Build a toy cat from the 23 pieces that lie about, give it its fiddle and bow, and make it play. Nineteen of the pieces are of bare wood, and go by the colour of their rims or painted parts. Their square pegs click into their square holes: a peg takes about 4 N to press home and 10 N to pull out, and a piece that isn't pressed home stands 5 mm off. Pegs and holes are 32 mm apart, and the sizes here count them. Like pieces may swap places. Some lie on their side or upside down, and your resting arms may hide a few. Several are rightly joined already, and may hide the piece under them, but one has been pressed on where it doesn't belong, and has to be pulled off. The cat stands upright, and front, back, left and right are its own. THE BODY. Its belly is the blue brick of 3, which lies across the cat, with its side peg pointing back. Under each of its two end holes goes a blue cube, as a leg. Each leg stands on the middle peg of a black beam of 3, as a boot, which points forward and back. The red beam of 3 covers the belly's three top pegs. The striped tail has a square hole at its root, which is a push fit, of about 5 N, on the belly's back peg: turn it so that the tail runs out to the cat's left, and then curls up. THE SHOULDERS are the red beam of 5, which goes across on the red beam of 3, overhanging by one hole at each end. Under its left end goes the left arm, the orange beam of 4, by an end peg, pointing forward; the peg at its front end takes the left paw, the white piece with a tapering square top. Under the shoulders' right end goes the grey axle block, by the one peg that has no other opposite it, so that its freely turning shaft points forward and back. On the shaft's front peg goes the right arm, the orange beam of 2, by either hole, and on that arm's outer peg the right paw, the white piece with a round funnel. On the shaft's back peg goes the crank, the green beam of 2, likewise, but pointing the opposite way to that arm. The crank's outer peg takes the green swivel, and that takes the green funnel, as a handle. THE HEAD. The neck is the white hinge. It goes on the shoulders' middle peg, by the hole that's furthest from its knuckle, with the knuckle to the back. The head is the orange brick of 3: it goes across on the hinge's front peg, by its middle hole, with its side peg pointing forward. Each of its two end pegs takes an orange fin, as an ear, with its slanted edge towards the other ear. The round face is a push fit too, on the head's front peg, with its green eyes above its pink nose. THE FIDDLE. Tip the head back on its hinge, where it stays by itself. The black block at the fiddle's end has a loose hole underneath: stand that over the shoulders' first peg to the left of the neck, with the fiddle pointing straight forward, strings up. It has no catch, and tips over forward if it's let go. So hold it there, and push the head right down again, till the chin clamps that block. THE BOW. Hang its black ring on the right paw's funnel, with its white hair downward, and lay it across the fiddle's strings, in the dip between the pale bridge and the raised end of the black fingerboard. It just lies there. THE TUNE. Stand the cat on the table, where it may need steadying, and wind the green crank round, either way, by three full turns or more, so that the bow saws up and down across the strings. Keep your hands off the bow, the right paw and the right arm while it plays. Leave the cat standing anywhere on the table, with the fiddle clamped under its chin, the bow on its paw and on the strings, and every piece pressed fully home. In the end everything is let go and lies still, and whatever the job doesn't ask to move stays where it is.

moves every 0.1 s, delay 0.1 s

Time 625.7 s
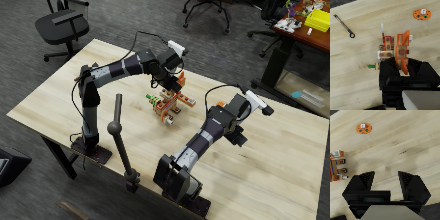C551 R561715397533586539566509425077 L509712458533587537574501433031

L482509502499497499490
L497513499
L503510500500500497490
L506500501501500495490
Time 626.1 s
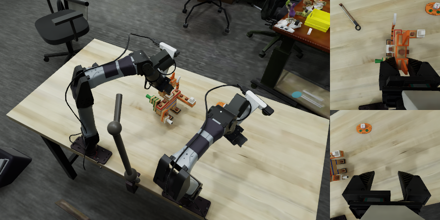C551 R561715397533586539566509425077 L501718460528589537577502437031

L506495501501500494490
L505492500501501495490
L503490499501501495490
L503488498501501496490
